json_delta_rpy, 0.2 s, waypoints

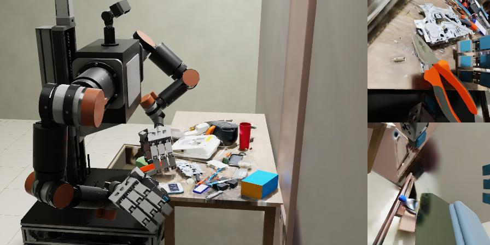R 278 -479 112, 75 1 -66, -2 100 -1, 141, tips -101 -35 149, -163 -200 128, -135 -219 124, -106 -237 123. L 174 24 18, 18 2 -98, 64 -76 11, 71, tips -103 55 141, -116 142 143, -88 157 142, -58 168 137. Camera 477 -1714 864, -10 93 -34, 99 10 0

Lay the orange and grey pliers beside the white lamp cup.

{"right": {"position": {"x": 0.1, "y": 0.2, "z": 0.0}, "thumb": {"thumb_x": -0.4, "thumb_y": 0.1, "thumb_z": 0.0}, "index": {"index_x": 0.3, "index_y": 0.4, "index_z": 0.3}, "middle": {"middle_x": -0.2, "middle_y": -0.2, "middle_z": -0.2}, "ring": {"ring_x": 0.2, "ring_y": 0.4, "ring_z": 0.3}}, "left": {"position": {"x": 1.7, "y": -2.2, "z": 0.8}, "grip": 0.45, "thumb": {"thumb_x": 0.3, "thumb_y": 2.1, "thumb_z": -0.9}, "index": {"index_x": 5.1, "index_y": -8.0, "index_z": -1.4}, "middle": {"middle_x": 4.9, "middle_y": -8.3, "middle_z": -1.6}, "ring": {"ring_x": 4.3, "ring_y": -8.0, "ring_z": -2.3}}}
